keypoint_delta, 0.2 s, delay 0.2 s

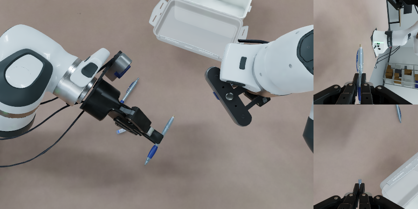R 193 633 361, -7 91 40, -55 -37 75, 5. L 5 639 226, 80 41 -43, 32 -91 -26, 8. Camera 799, 1 90 43, 100 -1 0

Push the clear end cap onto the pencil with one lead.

R447491511453499483450501467 L500500500498504501501496499
